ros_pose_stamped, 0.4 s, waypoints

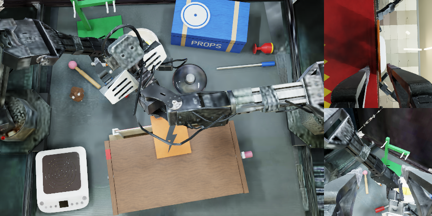R 97 126 341, 71 62 -35, 66 -75 1, 63. L -8 33 121, -88 -47 -1, -1 0 100, 27. Camera -163 12 949, 21 1 -98, -2 -100 -1
right_pose: {position: {x: 0.0970, y: 0.1257, z: 0.3415}, orientation: {x: -0.767, y: -0.292, z: -0.535, w: 0.199}}
right_gripper: {position: 0.0631}
left_pose: {position: {x: -0.0078, y: 0.0326, z: 0.1213}, orientation: {x: 0.610, y: -0.368, z: -0.360, w: 0.603}}
left_gripper: {position: 0.0273}

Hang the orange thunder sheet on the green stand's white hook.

right_pose: {position: {x: 0.0970, y: 0.1257, z: 0.3416}, orientation: {x: -0.767, y: -0.292, z: -0.535, w: 0.199}}
right_gripper: {position: 0.0632}
left_pose: {position: {x: -0.0135, y: 0.0282, z: 0.1187}, orientation: {x: 0.611, y: -0.364, z: -0.363, w: 0.602}}
left_gripper: {position: 0.0263}
